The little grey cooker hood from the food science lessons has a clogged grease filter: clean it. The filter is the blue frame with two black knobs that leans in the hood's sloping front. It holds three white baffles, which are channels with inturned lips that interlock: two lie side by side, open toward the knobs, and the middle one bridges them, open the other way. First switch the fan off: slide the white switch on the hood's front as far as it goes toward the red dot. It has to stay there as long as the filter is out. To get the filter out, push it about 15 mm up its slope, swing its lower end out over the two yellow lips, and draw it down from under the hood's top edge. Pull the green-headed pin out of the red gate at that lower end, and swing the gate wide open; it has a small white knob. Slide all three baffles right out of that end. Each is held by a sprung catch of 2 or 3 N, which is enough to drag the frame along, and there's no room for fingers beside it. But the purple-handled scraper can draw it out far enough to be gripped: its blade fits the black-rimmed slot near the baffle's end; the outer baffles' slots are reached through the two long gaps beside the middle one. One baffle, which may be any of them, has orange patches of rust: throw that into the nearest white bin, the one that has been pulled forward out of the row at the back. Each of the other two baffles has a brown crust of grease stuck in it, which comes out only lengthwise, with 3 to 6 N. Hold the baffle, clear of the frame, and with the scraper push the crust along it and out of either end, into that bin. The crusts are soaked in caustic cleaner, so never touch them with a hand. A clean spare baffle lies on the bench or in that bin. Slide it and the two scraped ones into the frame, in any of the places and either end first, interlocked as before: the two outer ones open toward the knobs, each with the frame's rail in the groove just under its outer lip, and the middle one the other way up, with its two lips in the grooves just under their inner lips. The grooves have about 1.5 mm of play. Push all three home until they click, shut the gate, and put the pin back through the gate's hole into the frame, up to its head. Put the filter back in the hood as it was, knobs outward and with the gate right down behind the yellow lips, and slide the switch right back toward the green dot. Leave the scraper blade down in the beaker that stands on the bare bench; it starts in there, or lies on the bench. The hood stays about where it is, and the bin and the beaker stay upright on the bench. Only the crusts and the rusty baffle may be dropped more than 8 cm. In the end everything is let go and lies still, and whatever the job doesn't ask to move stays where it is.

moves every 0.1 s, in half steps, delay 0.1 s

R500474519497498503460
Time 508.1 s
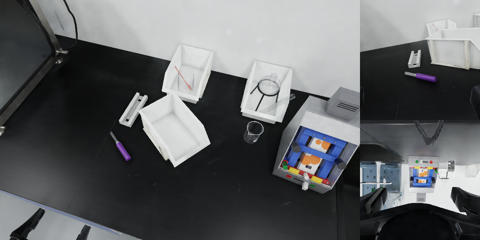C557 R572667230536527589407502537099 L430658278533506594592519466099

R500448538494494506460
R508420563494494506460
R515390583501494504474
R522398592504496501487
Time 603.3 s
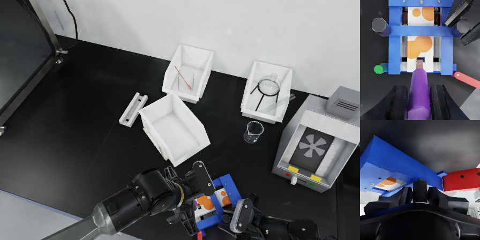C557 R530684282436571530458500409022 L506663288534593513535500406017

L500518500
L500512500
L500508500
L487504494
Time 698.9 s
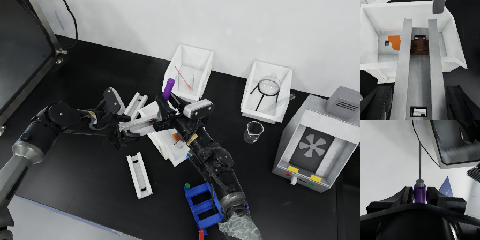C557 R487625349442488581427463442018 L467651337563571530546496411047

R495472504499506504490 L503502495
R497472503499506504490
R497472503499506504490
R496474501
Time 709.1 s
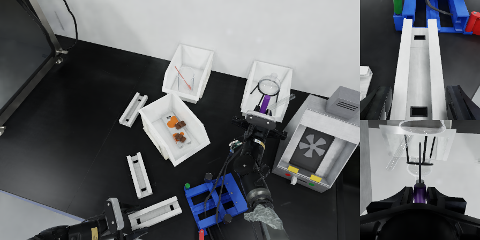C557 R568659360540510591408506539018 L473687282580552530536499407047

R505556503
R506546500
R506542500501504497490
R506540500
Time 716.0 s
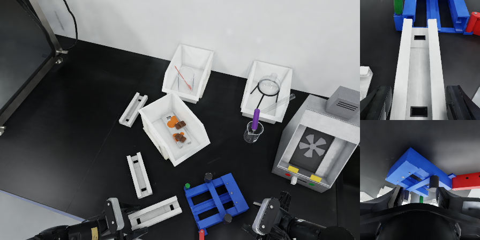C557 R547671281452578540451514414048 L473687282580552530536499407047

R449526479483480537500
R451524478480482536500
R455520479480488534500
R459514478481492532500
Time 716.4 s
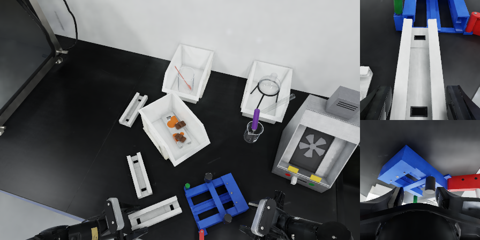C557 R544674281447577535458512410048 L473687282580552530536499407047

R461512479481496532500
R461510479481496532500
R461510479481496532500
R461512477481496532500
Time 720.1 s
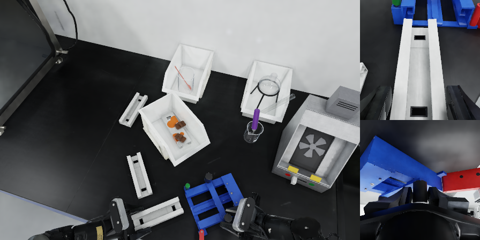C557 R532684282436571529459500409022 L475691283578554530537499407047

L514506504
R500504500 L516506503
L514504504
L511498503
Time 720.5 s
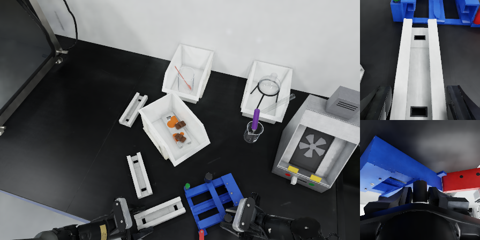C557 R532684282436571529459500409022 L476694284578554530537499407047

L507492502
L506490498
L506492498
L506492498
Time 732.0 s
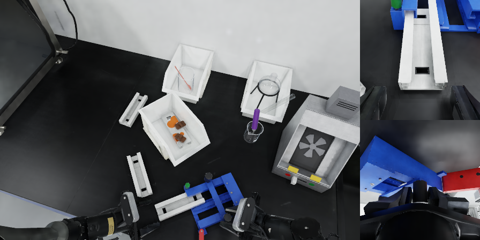C557 R532684282435570530458500409022 L480694288580552529534500406057

L484510484
L489510487
L494510489
L496508489
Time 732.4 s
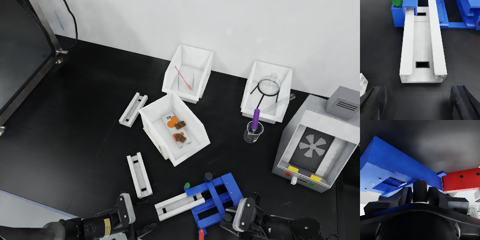C557 R532684282435570530458500409022 L478694287580552529534500406057

L496508489
L496508489
L497508492
L498506494
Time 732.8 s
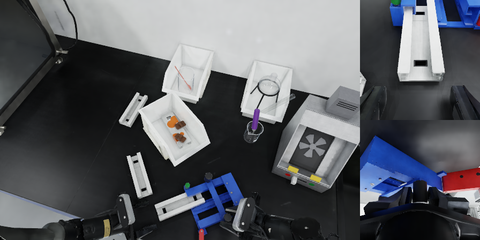C557 R532684282435570530458500409022 L478695286580552529534500406057

L497506497
L497506499
L499504498
hold
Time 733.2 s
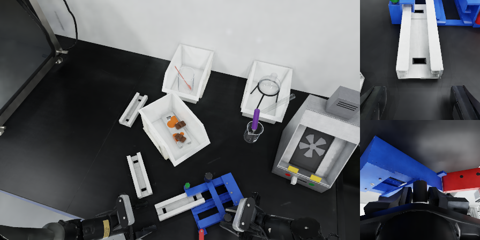C557 R532684282435570530458500409022 L478695286580552528533499406057

hold
hold
L500500500500500500460
L500500500500500500460
L500500500500500500463
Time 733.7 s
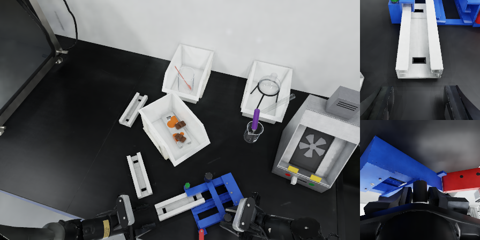C557 R532684282435570530458500409022 L478695286580553528533499406034

L500500500500500500482
L500500500500500500495
hold
hold
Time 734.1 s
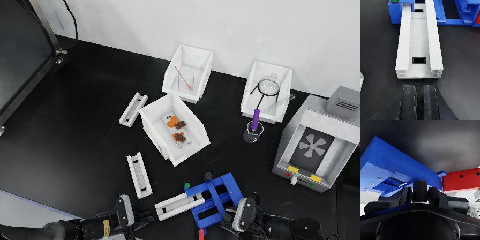C557 R532684282435570530458500409022 L478695286580553528533499406003

hold
L520500508
L539498515502498499500
L556494523
L561492532
L564490534
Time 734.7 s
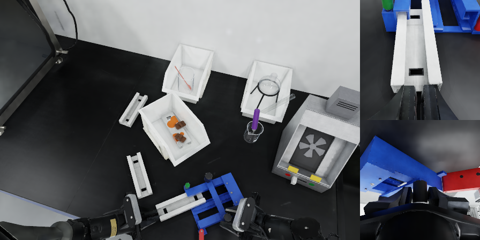C557 R532684282435570530458500409022 L485695288581552528532500405003

L566488533501496497500
L566486533
L566484533
L561482532
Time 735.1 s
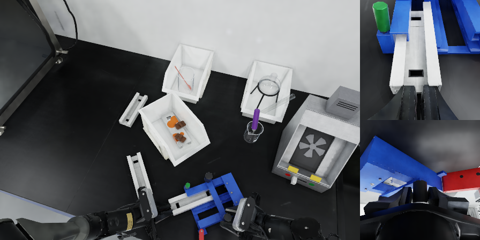C557 R532684282435570530458500409022 L494695291581552528532501405003

L556482530
L551480527
L546480525
L544478523503496495500
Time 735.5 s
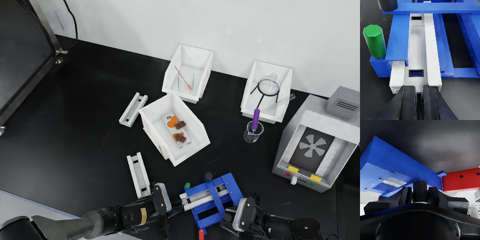C557 R532684282435570530458500409022 L502695294581552528532501405003

L544476523503496495500
L544474523503496495500
L546472523503496495500
L536472520503496495500
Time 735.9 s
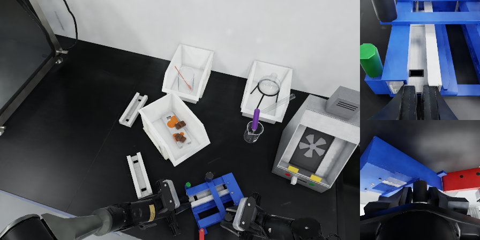C557 R532684283436571530457499410022 L507695297580552528533501405003

R494500496 L528474514503498495500
R489500493503492501490 L521472508503498495500
R489500493503492501490 L519472506503498495500
R487500492502492499490 L499470498503498495500
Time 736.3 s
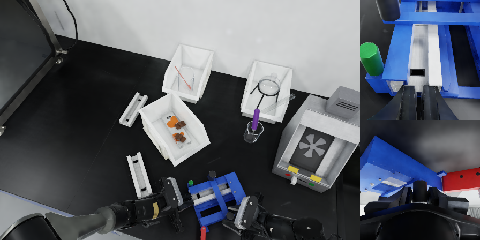C557 R533684284437571532455499411022 L509695298580553529534500406003

R487500492502492499490 L483468493
R487500492503492501490 L471466489
R491500492501492502490 L465470489
R494500496 L470474491503500497500
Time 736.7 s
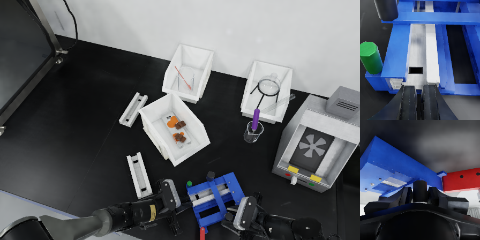C557 R533684283437571531456500410022 L506694296580553529534500406003

R494500496 L472480492
R494500496 L477482495
R497500497 L478482497502500499500
L480482496
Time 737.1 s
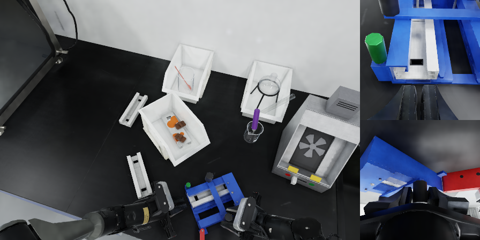C557 R532684282436571530458500409022 L502693294580553528534499406003

L480484496
L480488496
L485486499
L492484501
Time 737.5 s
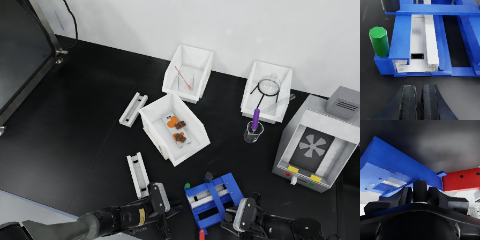C557 R532684282435570529459500409022 L499693293580554528534499406003

L494484502
L496486501
L495486504
L497486503
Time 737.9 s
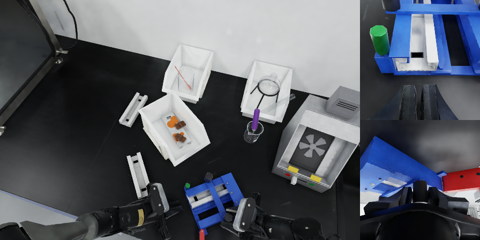C557 R532684282435570529459500409022 L499693293580553528534499406003

L497488503
L498494501
hold
hold
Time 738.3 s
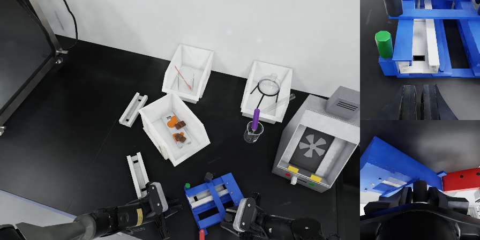C557 R532684282435570529459500409022 L499691293580552529534500406003

hold
L517508507
L534518512
L544518519502498499500
L549516520
L546506518
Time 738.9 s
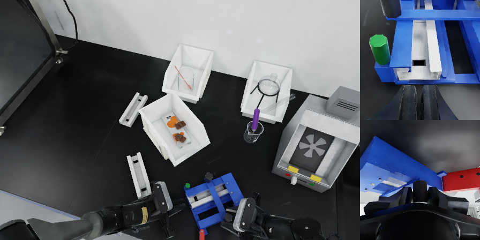C557 R532684282435570529459500409022 L504693295580552529534501406003

L544502517499498498500
L540500518
L544496517
L540490512
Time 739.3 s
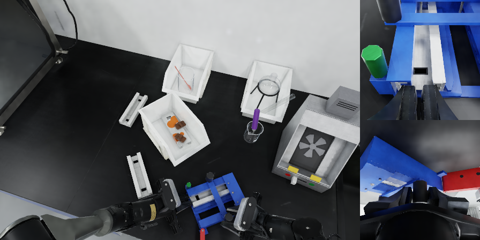C557 R533684283436570530457499410022 L507695297579553530534501406003

R491500497 L534488506
R487500494502494499490 L528488501
R485500492502492499490 L525488500503502495500
R485500492502492499490 L501482491503502495500
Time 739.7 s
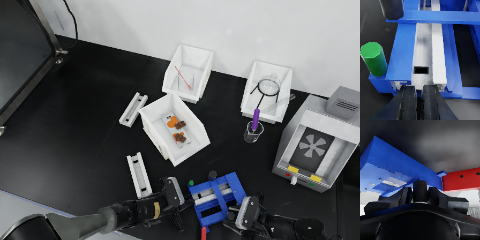C557 R534684283436570531455499411022 L509696299579554530535501406003

R487500494502492499490 L483478487
R487500494502494499490 L471476482
R492500496 L480476490
L483478493
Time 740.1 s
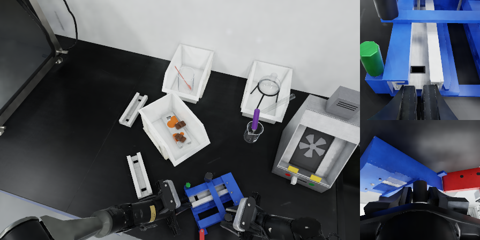C557 R531684282435570529459500409022 L505694296579553529535500406003

R504500501 L481482494
R504500501 L478490490
R504500501 L480492492
R505500503 L483492493
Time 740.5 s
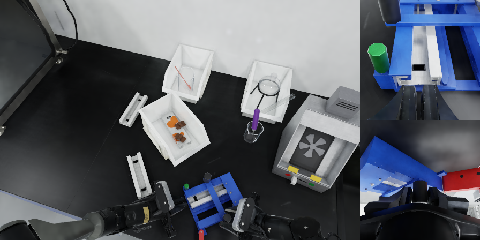C557 R531684282435570529459500409022 L502692295580552530534501406003

R505500503 L485494494500500500500
R505500503 L485494494
R505500503 L485496494
R505500503 L488496496
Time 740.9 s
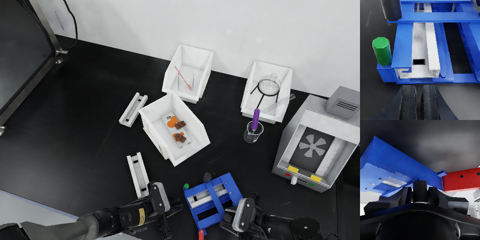C557 R531684282435570529459500409022 L500691294580552530534501406003

R505500503 L495498497
R504500501
R504500501
R505500503
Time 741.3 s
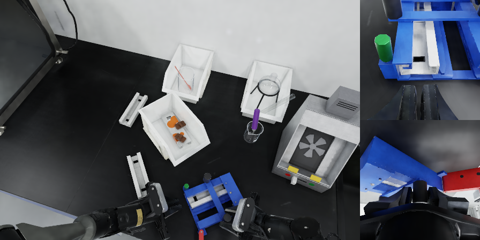C557 R531684282435570529459500409022 L499691293580552530534501406003

R505500503
R505500503
R505500503
R505500503
R505500503
R505500503
R505500503
R505500503
R505500503
R505500503 L479474507498496501540
R505500503 L458448512498492501540
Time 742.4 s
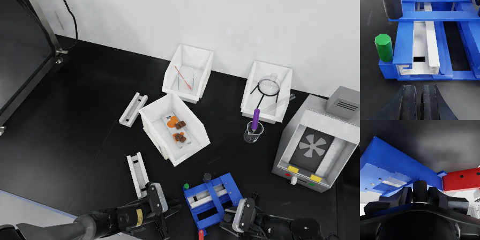C557 R531684282435570529459500409022 L499691293580552530534501406009

R505500503 L442456534499486503540
R505500503 L435482553497480505530
L436502561498476507517
L433506564497474505506
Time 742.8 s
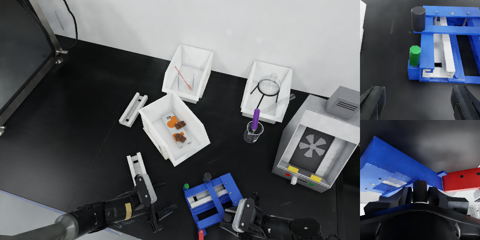C557 R531684282435570529459500409022 L491683299579550535541500409061

L431504565497474505500
L430502563497474505500
L428502564497474505500
L428500564497472505500
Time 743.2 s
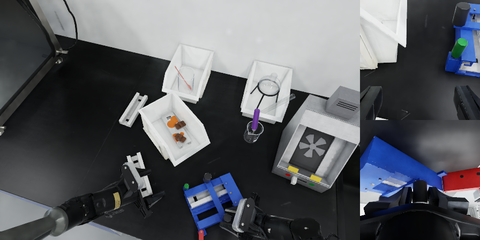C557 R531684282435570529459500409022 L481682308573551545553500415064

L428500564499474504500
L435498570499474504500
L439498575499472504500
L440500581499472504500
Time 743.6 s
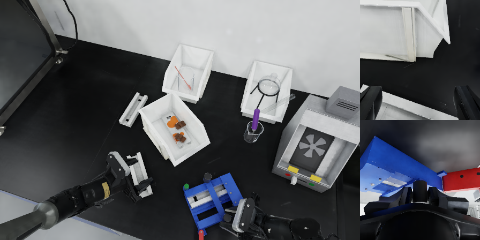C557 R531684282435570529459500409022 L469680320566550556565501424064

L446508585497472505500
L450510590497472503500
L456508589497472503500
L454510589496470501500
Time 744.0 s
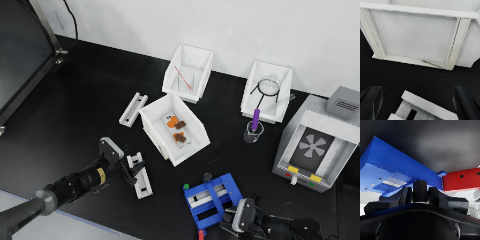C557 R531684282435570529459500409022 L463680333558551564573502432064

L454510589496470501500
L453510587496472501500
L451512586496472501500
L450512584496472499500
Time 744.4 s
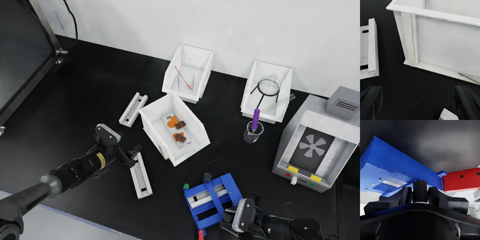C557 R531684282435570529459500409022 L457681346549551570581502442064

L450512578497472499500
L461508555497478499500
L465506546498482501500
L467504540499484503500
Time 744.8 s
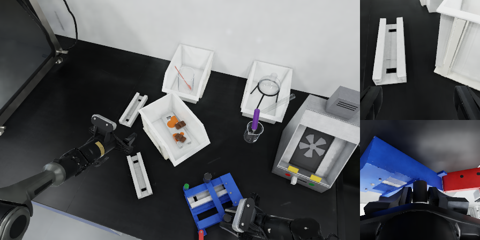C557 R531684282435570529459500409022 L452684355542551575587499451064

L469504540499486503500
L472502535499486503500
L474500530499488503500
L477498525499490503500
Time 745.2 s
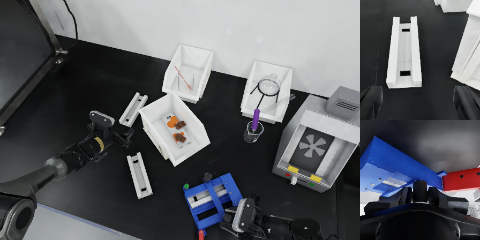C557 R531684282435570529459500409022 L449686360539552576590499456064

L478496524501490502500
L480496521501490502500
L480494521501490502500
L482494521501492502500
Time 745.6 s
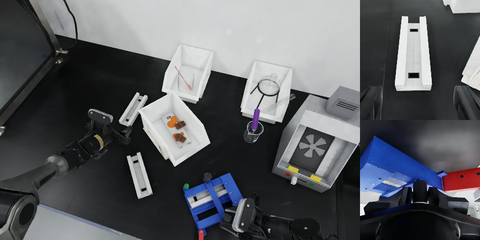C557 R531684282435570529459500409022 L447687362536552577591498459064

L484492516501494502500
L487490511
L490490508
L492488507
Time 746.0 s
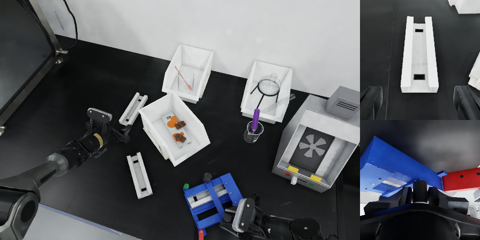C557 R531684282435570529459500409022 L446687364535552578592498460064

L492490507
L491490505
L493490504
L497492503
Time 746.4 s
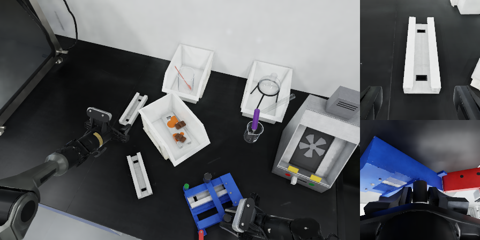C557 R531684282435570529459500409022 L445687364534553578592498461064

L499490503
L500492500
L500494500
L500496500
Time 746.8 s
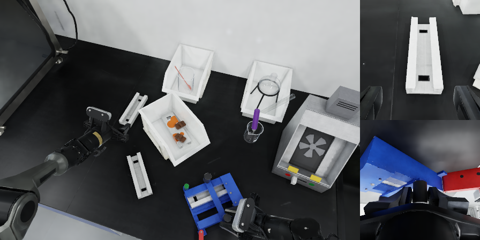C557 R531684282435570529459500409022 L445687365533553578592499462064

hold
hold
L512512517
L521524533
L523534539
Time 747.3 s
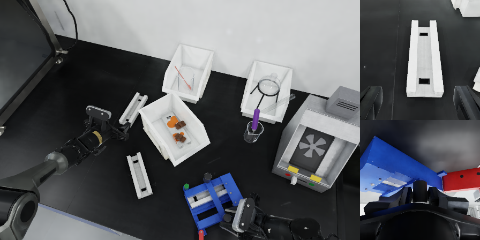C557 R531684282435570529459500409022 L445686366533552579592499462064

L525538530
L523534524
L520528521
L516522518
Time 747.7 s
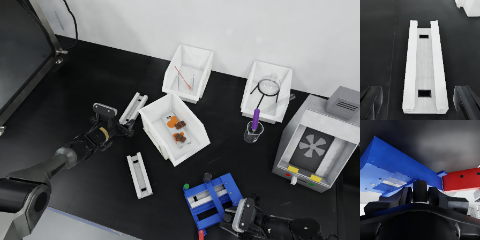C557 R531684282435570529459500409022 L448691372533552579592500462064

L513520515
L513518513
L513516513
L513516513
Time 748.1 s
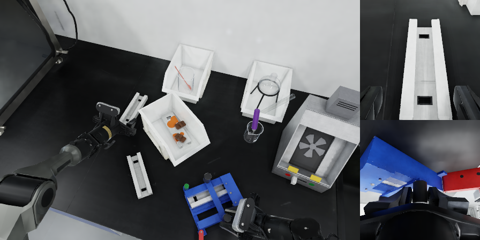C557 R531684282435570529459500409022 L449694375533552579592500462064

L512514511
L510510505
L509506501
L508502499
